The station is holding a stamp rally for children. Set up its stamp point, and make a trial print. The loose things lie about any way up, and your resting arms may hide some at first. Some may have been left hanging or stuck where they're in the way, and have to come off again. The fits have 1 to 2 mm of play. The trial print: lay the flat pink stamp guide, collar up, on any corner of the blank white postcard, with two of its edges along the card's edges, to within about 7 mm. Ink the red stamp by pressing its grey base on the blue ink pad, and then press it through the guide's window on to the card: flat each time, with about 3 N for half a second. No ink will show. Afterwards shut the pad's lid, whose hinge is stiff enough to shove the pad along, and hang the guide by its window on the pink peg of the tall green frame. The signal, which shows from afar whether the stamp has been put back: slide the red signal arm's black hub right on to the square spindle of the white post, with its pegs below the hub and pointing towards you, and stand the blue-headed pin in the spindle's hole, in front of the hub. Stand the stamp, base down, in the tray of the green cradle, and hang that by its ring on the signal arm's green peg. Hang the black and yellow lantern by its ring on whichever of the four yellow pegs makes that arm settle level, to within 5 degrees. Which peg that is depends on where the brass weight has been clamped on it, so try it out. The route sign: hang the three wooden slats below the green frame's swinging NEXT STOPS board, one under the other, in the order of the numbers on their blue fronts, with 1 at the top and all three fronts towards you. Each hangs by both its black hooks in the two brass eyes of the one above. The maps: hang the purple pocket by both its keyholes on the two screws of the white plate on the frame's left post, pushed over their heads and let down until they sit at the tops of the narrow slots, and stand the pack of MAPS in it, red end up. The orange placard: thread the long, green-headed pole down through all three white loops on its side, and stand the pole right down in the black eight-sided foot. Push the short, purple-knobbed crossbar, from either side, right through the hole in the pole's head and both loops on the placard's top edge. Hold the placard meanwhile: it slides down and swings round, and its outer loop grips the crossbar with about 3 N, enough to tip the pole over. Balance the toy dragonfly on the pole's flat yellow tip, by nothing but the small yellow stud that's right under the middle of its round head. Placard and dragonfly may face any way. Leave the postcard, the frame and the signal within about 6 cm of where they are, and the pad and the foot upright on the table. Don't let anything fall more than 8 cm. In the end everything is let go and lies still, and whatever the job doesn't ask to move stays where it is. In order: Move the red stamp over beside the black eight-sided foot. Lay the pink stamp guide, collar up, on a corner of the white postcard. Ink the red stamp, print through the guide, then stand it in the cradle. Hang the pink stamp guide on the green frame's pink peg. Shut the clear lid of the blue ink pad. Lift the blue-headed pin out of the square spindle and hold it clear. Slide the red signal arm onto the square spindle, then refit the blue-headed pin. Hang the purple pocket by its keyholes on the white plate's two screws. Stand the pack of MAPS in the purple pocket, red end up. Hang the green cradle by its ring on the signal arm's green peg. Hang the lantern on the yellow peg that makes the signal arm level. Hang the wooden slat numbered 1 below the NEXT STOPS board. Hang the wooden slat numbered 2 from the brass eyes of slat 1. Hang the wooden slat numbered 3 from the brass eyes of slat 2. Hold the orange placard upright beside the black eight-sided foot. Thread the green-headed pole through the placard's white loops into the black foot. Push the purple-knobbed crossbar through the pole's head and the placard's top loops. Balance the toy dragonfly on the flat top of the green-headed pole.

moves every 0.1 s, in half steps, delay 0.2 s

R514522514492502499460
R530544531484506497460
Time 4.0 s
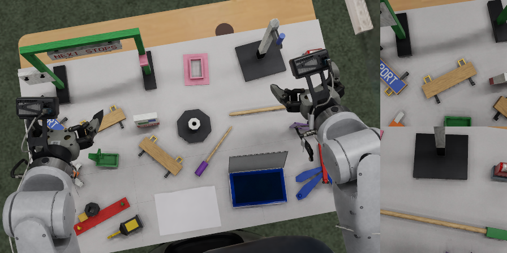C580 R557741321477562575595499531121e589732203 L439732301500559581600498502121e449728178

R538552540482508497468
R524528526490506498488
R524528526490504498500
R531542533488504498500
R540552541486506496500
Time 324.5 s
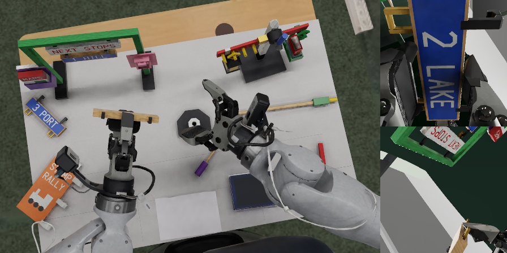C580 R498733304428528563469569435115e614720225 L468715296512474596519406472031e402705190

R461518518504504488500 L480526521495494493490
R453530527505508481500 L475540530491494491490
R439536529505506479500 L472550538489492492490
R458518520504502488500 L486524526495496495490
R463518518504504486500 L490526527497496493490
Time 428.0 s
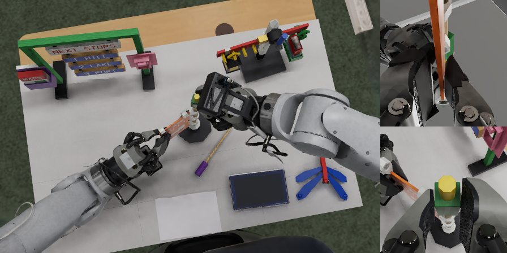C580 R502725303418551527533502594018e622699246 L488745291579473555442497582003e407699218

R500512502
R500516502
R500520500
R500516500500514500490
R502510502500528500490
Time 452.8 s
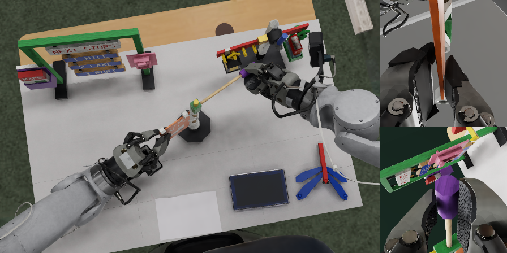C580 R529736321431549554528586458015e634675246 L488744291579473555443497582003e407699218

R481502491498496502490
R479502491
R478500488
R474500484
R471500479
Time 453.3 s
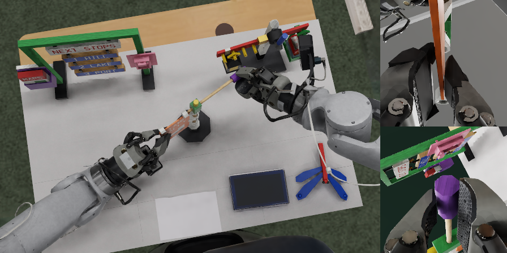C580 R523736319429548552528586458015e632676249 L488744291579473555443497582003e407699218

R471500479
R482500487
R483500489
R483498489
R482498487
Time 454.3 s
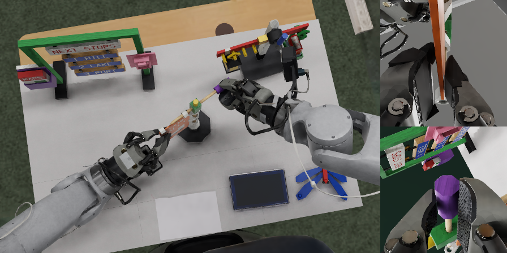C580 R515736313429548552528586458015e629678251 L488744291579473555442497582003e407699218

R487500492
R493500495
hold
hold
hold
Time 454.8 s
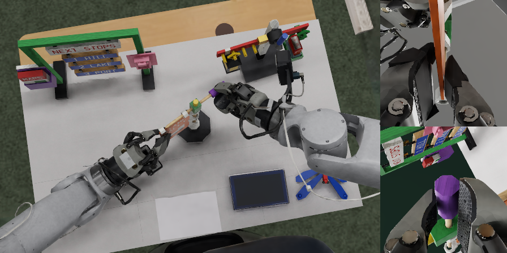C580 R513736311429548551528586458015e628678252 L488744291579473555442497582003e407699218

R496500499
R494500497
R493500495
R491500494
R491500494
R491500493
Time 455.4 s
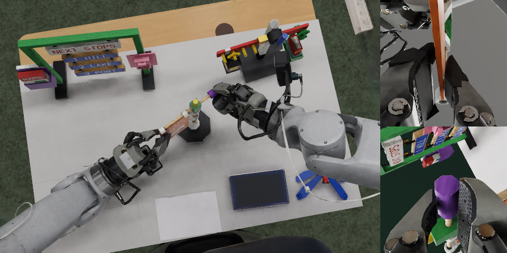C580 R512736311429548551528586458015e628679253 L488744291579473555442497582003e406699218

R489500492
R485500490
R484500487
R484500485
R489500490
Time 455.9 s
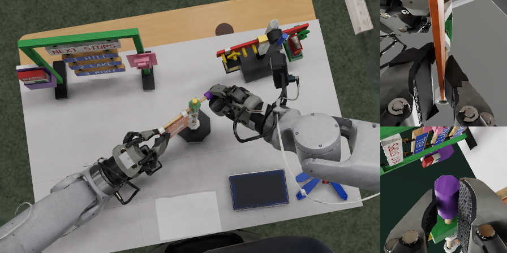C580 R510736310430548552528586458015e627679254 L488744291579473555442497582003e406699218

R489500492
R487500490
R489498490
R495498495
R496500497
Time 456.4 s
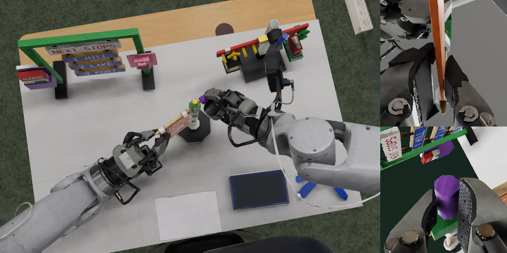C580 R508736308429548552528586458015e626680255 L488744291579473555442497582003e406699218

R496500497
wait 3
R500500500500500500520
R500500502500500500520
R507496497500500500516
R515492492
R526484488
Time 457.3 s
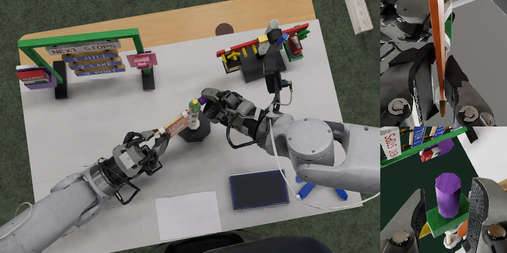C580 R507736307429548551528586458033e626680255 L488744291579473555442497582003e406699218

R530482489
R523488494
R519490495502502498532
R517490493500502498532
R519492495500502500520
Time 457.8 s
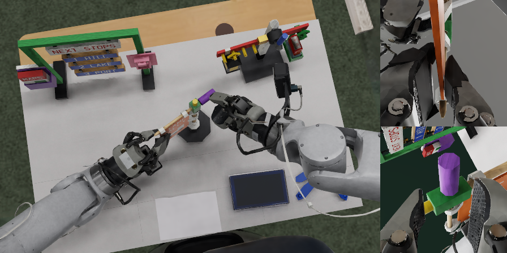C580 R511733304429548551528586458040e630678251 L488744291579473555442497582003e406699218

R518492499
R517494497
R515494496
R515492496
R512494498
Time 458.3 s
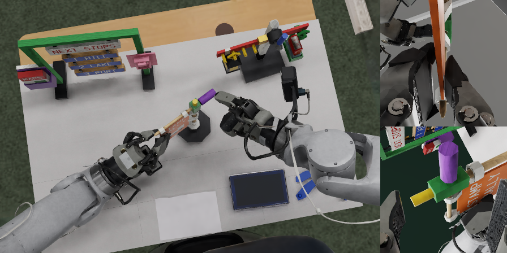C580 R514731301429548551528586458066e633677248 L488744291579473555442497582003e406699218

R508496501
R506500503
R503500505
R503500505
R504500503
R504500503
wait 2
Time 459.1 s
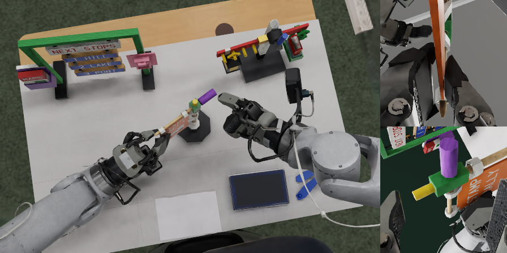C580 R516730301429548551528586458066e634676246 L488744291579473555442497582003e406699218

hold
L500500500500500500518
L498500500500500500518
L493502495500500500514
L485504492
L472510483
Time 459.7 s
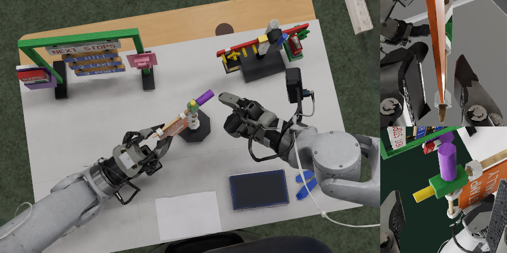C580 R516730301429548552528586458066e634676246 L488744291579473555442497582019e406699217

L465514480
L472514485
L478510488500498502540
L478508488500498502540
L475510490500498502533
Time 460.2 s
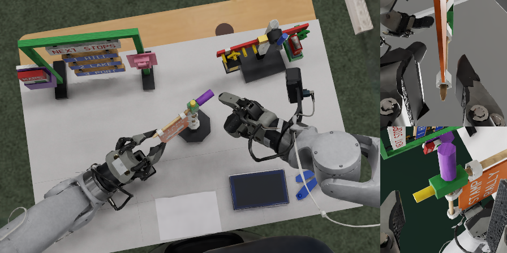C580 R516730301429548552528586458066e634676246 L484745288579472554443497582027e405698216

L479508491500500502514
L481510491498500502505
L479508493e493504479
L479508493e493506479
L481506495
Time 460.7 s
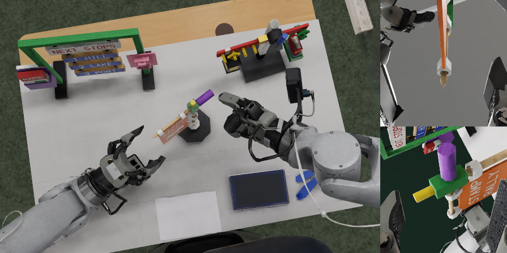C580 R516730301429548552528586458066e634676246 L481746286579472554443497582066e404698214

L486504496
L490504498
L492502501
L494502501
L494502501
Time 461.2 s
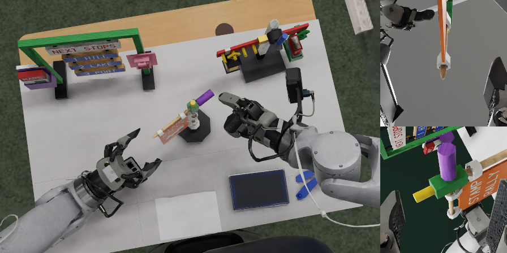C580 R516730301429548552528586458066e634676246 L479747284579473555443498582066e403699212

L494502499
L494502499
L496502499
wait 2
R517514497493490491510
R532528493485480481510
R547532499483478479507
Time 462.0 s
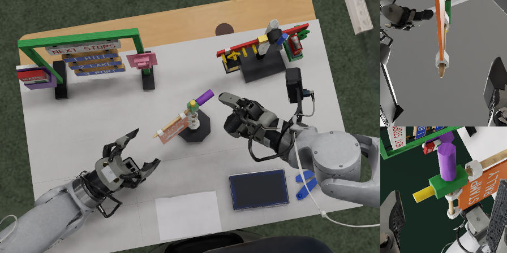C580 R516731300429550550530585457067e634675246 L478747284579473555442498582066e403699211

R551532500485478481500
R557538499485478479500
R559542497485478479500
R534522503492488489500
R535524499492490489500
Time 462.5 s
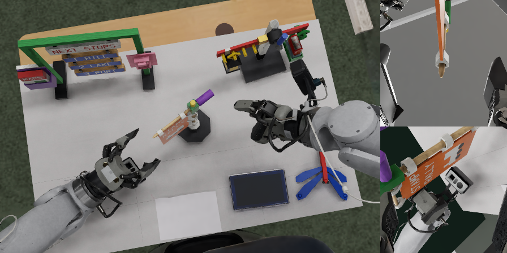C580 R528741297432569525555570455076e636671244 L478747284579473555442498582066e403699211

R546536489486482486500
R539530496490486488500
R536530500492486489500
R544538491486482484500
R541532494488488486500
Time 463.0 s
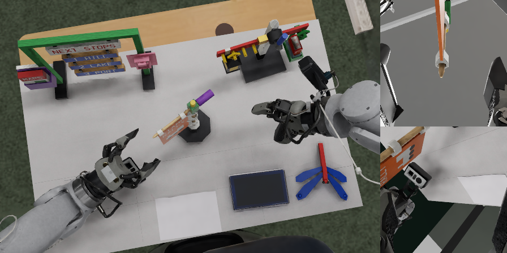C580 R539749296438578510568559457076e636670244 L478747284579473555442498582066e403699211

R537530496490486488500
R546538491488480486500
R539534494490486486500
R539534494488486486500
R546540489486480484500
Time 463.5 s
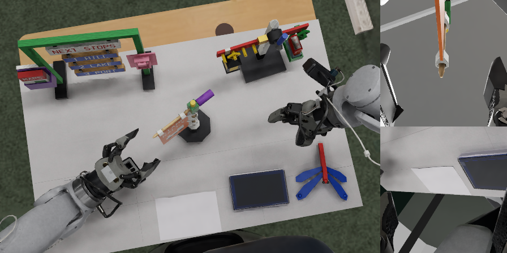C580 R551758293449586493581545462076e634670248 L478747284579473555442498582066e403699211

R539532496490486488500
R537532494488484488500
R548540491486480484500
R535530493490486486500
R535530493488484486500
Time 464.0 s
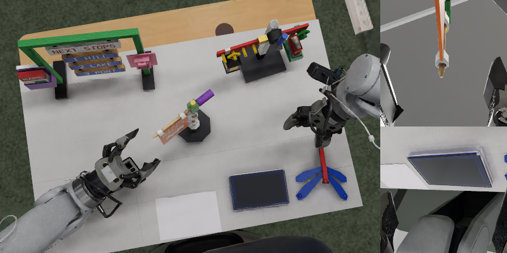C580 R563767291463590476591530471076e629670254 L478747284579473555442498582066e403699211

R542534492486478484500
R531528495490486486500
R521522495492488489500
R526522492490484488500
R526524492490484488500
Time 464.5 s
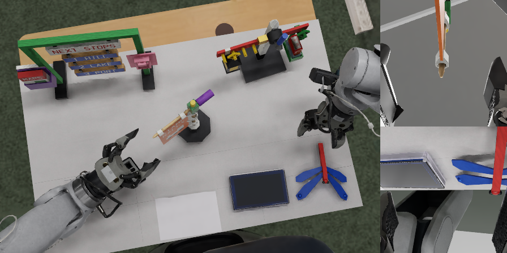C580 R573774289479591464597515482076e622671260 L478747284579473555442498582066e403699211

R515518494491490493500
R511514496493492493500
R513512496493490493500
R509510493493490493500
R507510495495492493500
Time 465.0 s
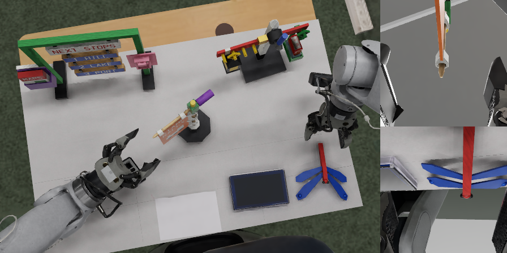C580 R579779288491589455599506491076e616672265 L478747284579473555442498582066e403699211

R507510495495494495500
R509510495495494495500
R509510495495492495500
R503506496496494497500e482496511
R498502498e489494508
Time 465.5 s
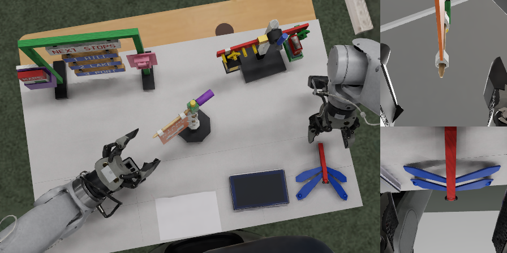C580 R582781288498587451600500497076e612674267 L478747284579473555442498582066e403699211

hold
R496498501
hold
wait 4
R499512478500500500460
R500520462498502500460
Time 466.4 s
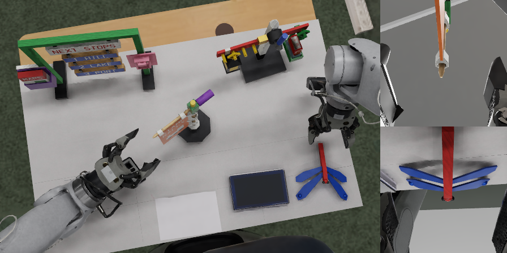C580 R582781287500587450600499499076e610673268 L478747284579473555442498582066e403699211

R503520458496502501471
R505522470498500500490
R503524480
R503522484
R500518486
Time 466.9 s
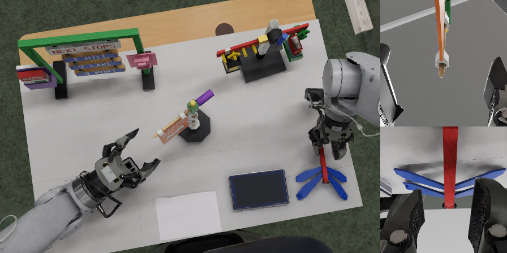C580 R582786281500587450600500499034e612675267 L478747284579473555442498582066e403699211

R500516490
R499514492
R501512494
R499510494
R499512492
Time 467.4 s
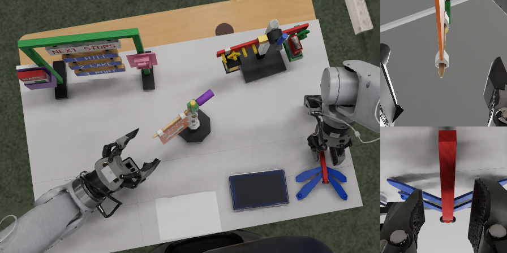C580 R582790278500586450600499499034e612677267 L478747284579473555442498582066e403699211

R499508494
R499504496
hold
hold
hold
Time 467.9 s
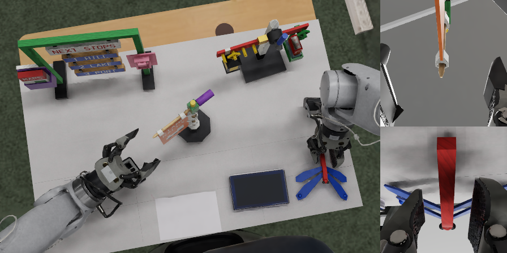C580 R582791277500586450600499499034e612678266 L478747284579473555442498582066e403699211

hold
R500500500500500500466
R500500500500500500466
R500500500500500500480
R500500500500500500491
R500500500500500500491
R500500500500500500491
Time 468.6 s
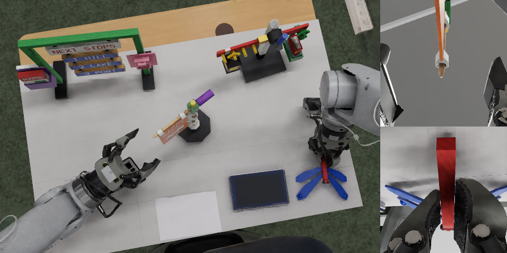C580 R582791277500586450600499499009e612678266 L478747284579473555442498582066e402698211

R500492500 L500480500508492513540
R500482500 L500458500516486525540
R502464502 L498444500520484527536
R504452503 L500446500520484527517
R497450518504510513491 L502452498518486527507
R489452531508520524491 L502454498520486525500
